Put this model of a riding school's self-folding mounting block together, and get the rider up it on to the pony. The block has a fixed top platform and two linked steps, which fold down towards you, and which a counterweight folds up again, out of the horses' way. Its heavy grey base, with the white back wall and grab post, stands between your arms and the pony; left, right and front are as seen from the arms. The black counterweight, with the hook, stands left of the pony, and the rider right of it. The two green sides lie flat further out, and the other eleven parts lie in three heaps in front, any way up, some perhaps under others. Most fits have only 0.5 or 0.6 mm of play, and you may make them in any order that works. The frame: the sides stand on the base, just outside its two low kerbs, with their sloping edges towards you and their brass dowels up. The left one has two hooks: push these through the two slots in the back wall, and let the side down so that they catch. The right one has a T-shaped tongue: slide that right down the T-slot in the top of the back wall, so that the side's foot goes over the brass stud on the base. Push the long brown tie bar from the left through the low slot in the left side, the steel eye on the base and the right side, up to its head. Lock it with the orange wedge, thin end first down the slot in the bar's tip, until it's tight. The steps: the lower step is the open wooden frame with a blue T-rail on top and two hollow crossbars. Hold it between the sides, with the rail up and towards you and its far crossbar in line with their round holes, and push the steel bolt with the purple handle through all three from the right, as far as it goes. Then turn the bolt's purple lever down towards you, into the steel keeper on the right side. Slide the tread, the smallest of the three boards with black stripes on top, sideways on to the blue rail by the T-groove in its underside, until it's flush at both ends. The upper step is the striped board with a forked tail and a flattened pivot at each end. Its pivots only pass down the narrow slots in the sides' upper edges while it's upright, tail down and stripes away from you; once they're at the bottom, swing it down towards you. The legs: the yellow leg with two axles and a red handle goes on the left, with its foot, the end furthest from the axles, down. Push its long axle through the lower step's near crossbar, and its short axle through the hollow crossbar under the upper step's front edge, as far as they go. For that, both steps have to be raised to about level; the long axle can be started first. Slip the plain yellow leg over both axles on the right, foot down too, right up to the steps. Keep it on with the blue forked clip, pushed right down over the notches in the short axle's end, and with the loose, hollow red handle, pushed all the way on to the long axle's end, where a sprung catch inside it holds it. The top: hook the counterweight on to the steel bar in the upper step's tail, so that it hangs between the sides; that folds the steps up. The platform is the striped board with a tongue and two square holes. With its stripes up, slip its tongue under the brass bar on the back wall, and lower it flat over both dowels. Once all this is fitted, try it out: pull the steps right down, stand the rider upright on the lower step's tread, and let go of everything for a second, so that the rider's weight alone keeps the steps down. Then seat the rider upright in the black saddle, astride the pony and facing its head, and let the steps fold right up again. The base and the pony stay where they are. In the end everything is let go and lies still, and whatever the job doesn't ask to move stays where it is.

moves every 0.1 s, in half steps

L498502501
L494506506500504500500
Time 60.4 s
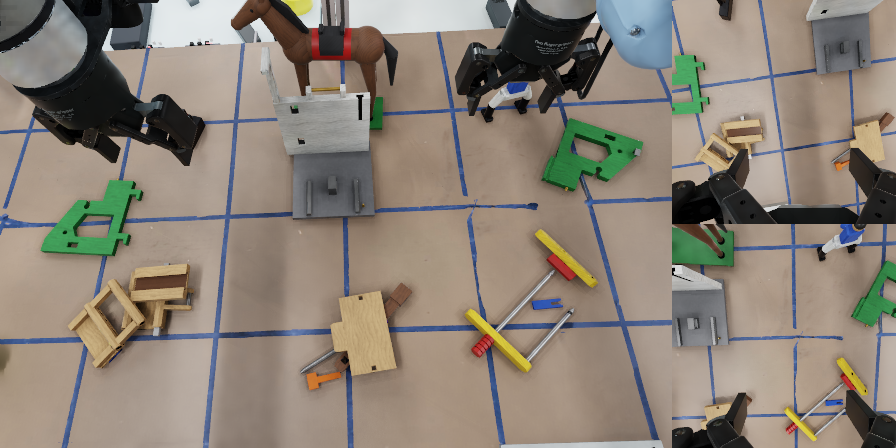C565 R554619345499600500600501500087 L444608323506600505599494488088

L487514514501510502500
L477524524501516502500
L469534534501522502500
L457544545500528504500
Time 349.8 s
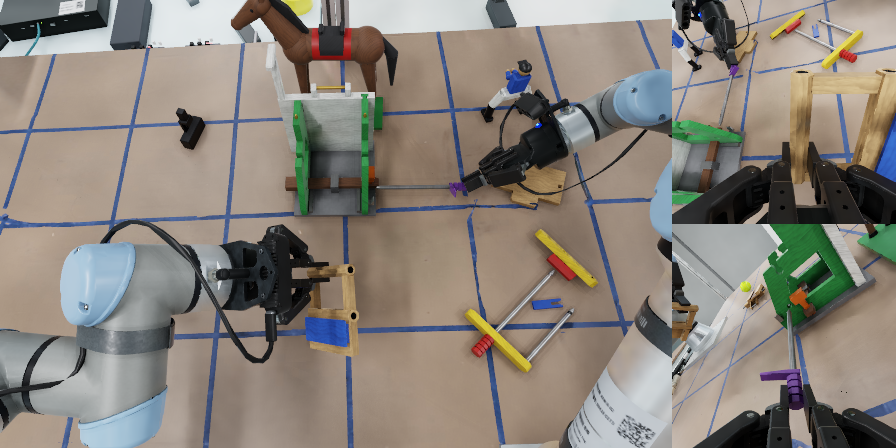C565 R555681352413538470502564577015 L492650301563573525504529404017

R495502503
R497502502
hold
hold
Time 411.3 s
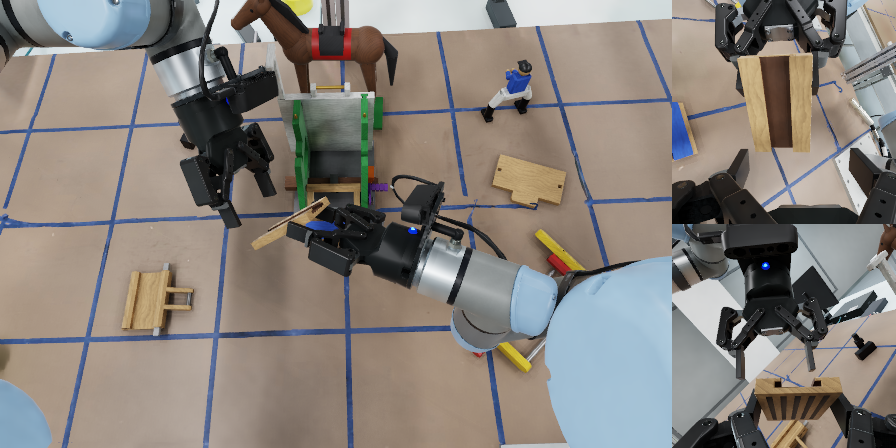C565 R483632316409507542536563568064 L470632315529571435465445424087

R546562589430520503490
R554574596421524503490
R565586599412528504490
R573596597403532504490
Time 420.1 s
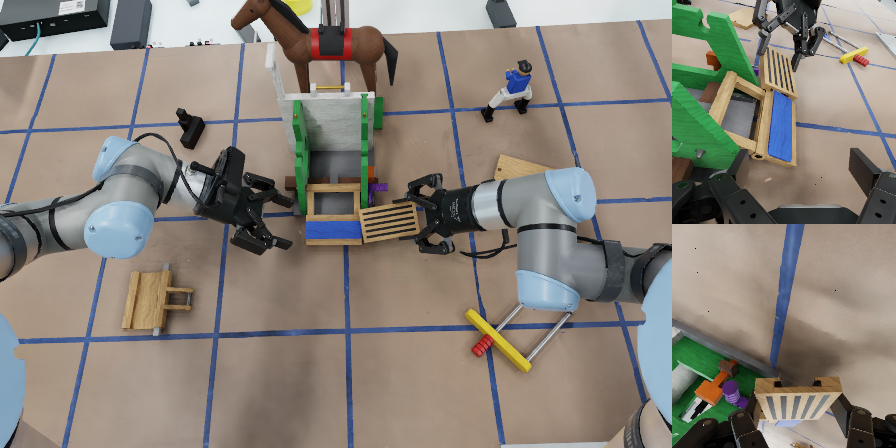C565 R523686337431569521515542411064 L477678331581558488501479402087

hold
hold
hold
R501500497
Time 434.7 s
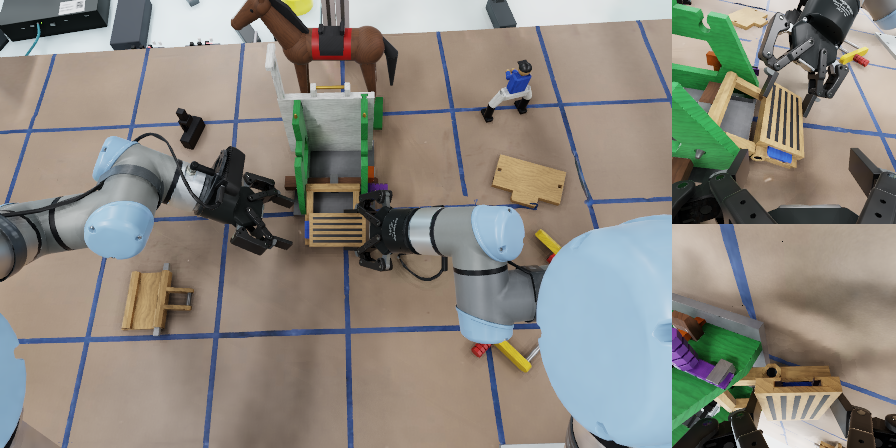C565 R498688334431565531498541409064 L477678331581558488501479402087

R493500499
R493500499
R494500501
R494500501
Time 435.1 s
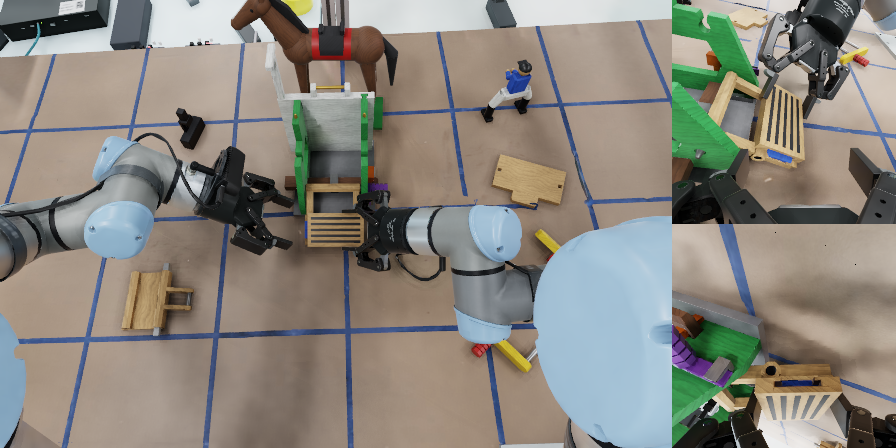C565 R497688334431565531498541409064 L477678331581558488501479402087

R494500501
R496500500
R496500500
R496500500
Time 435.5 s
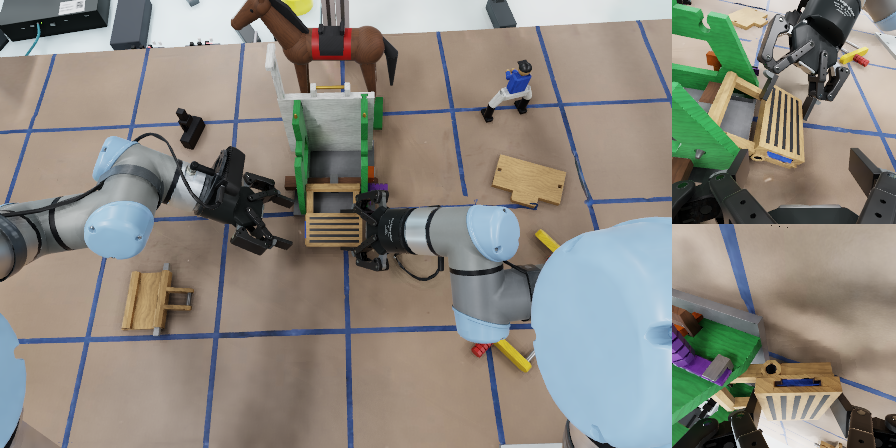C565 R497688334431565531498541409064 L477678331581558488501479402087

R496500500
R496500500
R496500500
R496500500
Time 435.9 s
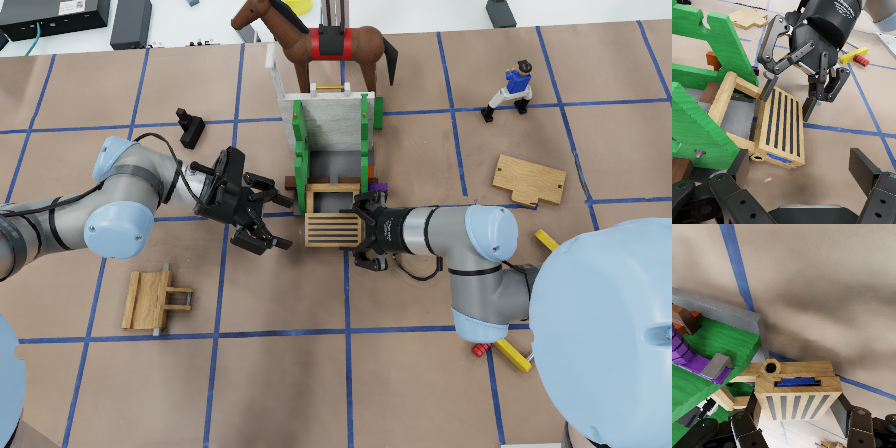C565 R496688334431565531498541409064 L477678331581558488501479402087

hold
hold
hold
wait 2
R500500500500500500523
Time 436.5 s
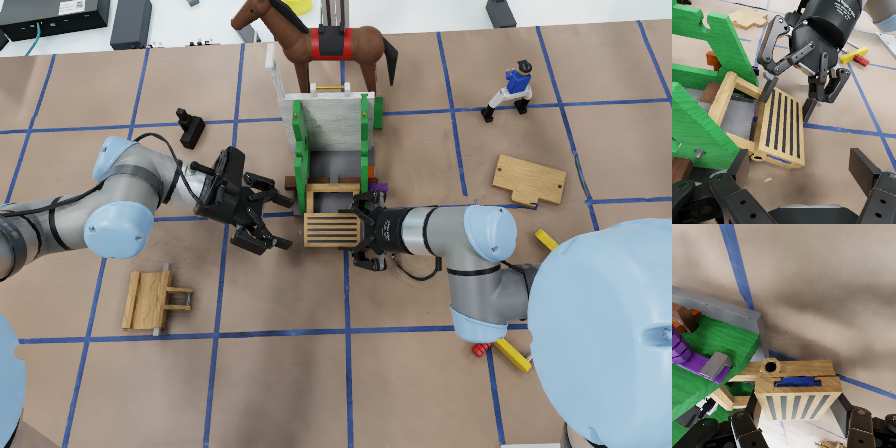C565 R496688334431565531498541409064 L477678331581558488501479402087

R500500500500500500523
R500500500500500500523
R500500500500500500523
R500500500500500500517
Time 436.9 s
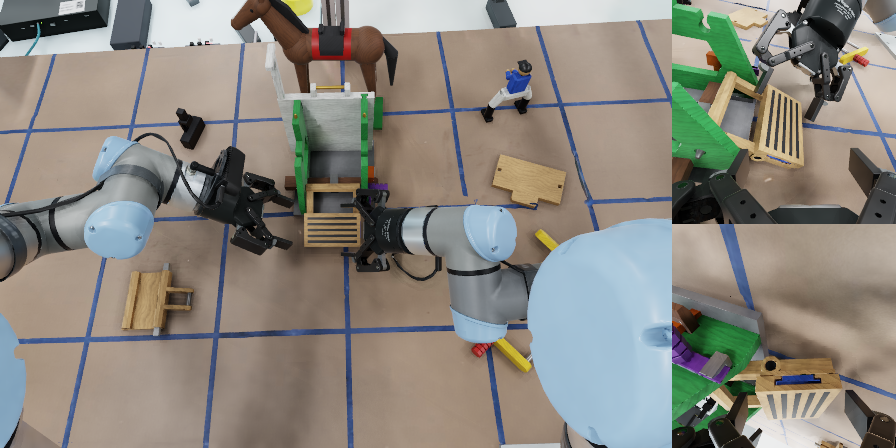C565 R496688334431565531498541409086 L477678331581558488501479402087

hold
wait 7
R509492495
R517484493
R525476488
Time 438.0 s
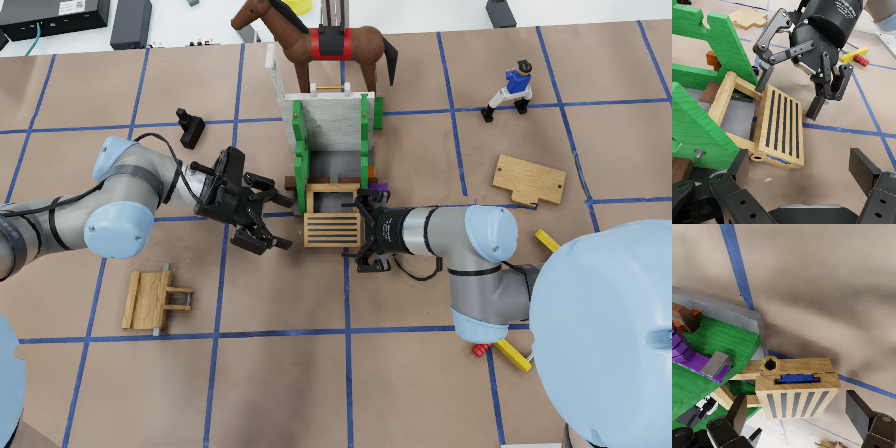C565 R496687333431565531498541409086 L477678331581558488501479402087

R531470485
R525476488
R524472489
R520468491
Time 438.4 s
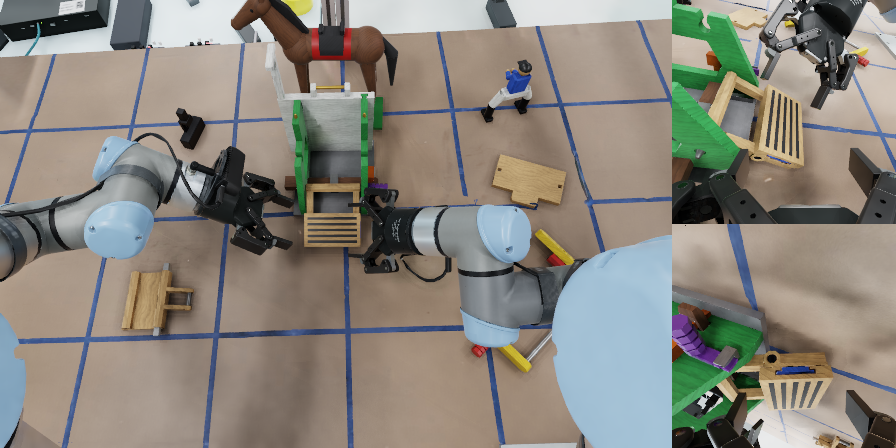C565 R500684332431565531498541409086 L477678331581558488501479402087

R520462491
R520458491
R522456490
R520456491
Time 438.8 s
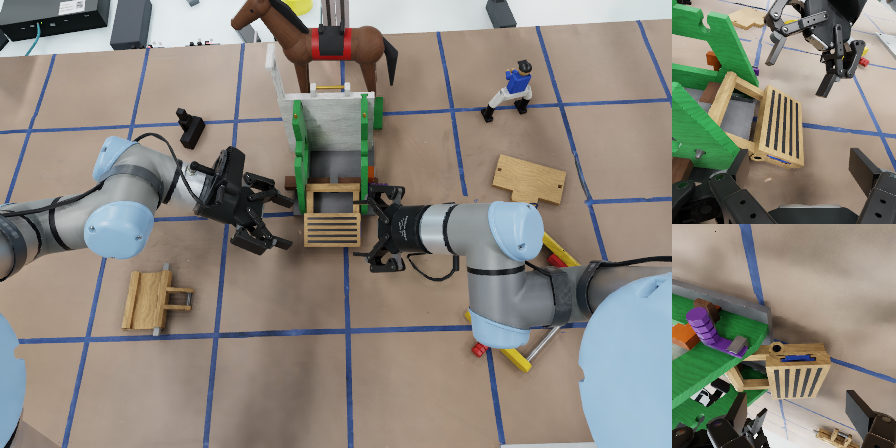C565 R502680331431565531498541409086 L477678331581558488501479402087

R516454491
R510452494
R507454496
R503464498
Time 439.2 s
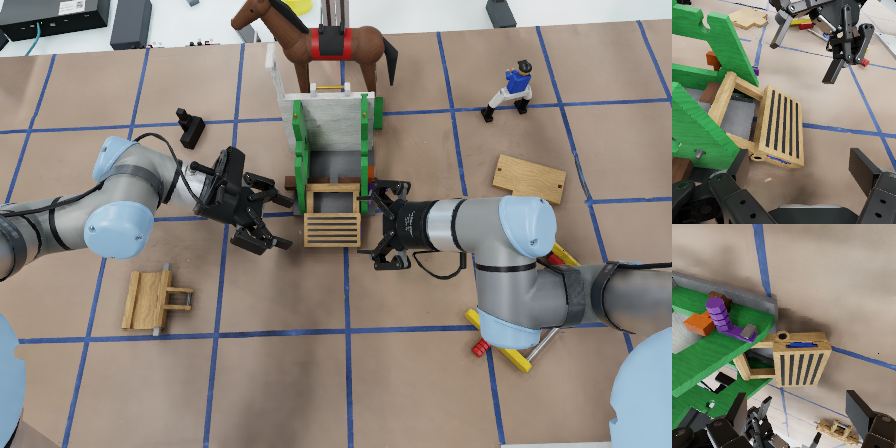C565 R503674330431565531498541409086 L477678331581558488501479402087

R503476498
R502486499
R502492499
R500494500
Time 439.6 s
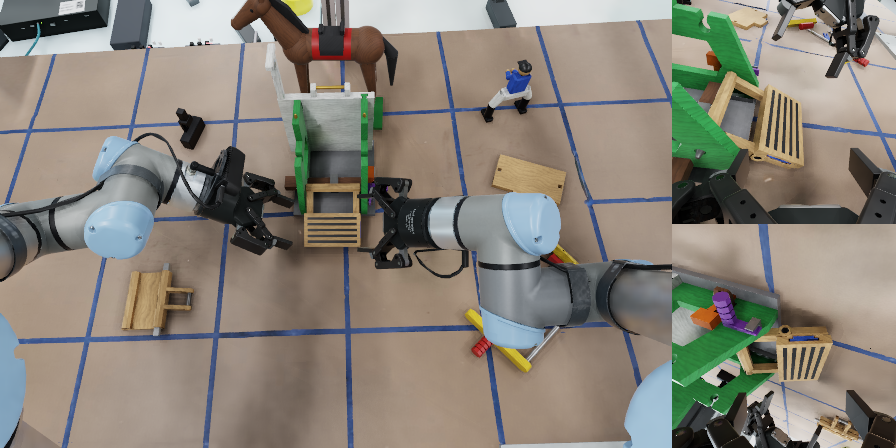C565 R503672330431565531498541409086 L477678331581558488501479402087

R500496500
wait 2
R503500501499500498500
R511508499491506496500
R523520496479514491500
R537534493466526485500
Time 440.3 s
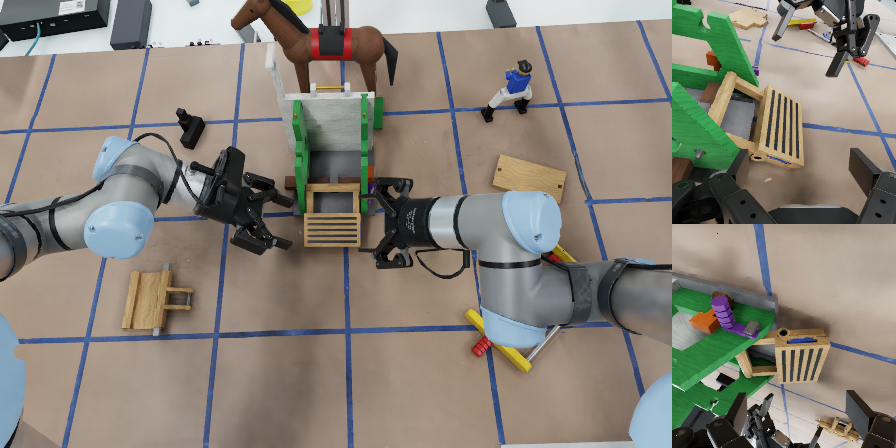C565 R505673330433568530497538408086 L477678331581558489501479402087

R553548484453536478500
R571556471440546472500
R587562455433554462500
R603560437427560456500
